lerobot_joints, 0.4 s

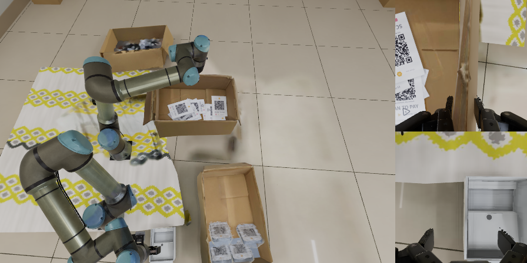R joints 32 -116 139 -113 -90 31, 255 -372 129, 0 0 -100, 100 2 0, 88. L joints 105 -73 70 -84 -79 15, 529 548 324, -12 18 -98, 0 98 18, 31. Camera 513 -247 1218, 2 43 -90, 100 -5 0
{"right_j1.pos": 31.7, "right_j2.pos": -116.0, "right_j3.pos": 139.1, "right_j4.pos": -113.4, "right_j5.pos": -90.4, "right_j6.pos": 31.0, "right_grip.pos": 100, "left_j1.pos": 105.4, "left_j2.pos": -72.6, "left_j3.pos": 69.9, "left_j4.pos": -83.6, "left_j5.pos": -79.0, "left_j6.pos": 15.2, "left_grip.pos": 35}

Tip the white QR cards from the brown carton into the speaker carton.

{"right_j1.pos": 31.7, "right_j2.pos": -116.0, "right_j3.pos": 139.1, "right_j4.pos": -113.4, "right_j5.pos": -90.4, "right_j6.pos": 31.0, "right_grip.pos": 100, "left_j1.pos": 105.4, "left_j2.pos": -72.3, "left_j3.pos": 69.5, "left_j4.pos": -83.3, "left_j5.pos": -78.9, "left_j6.pos": 16.6, "left_grip.pos": 0}
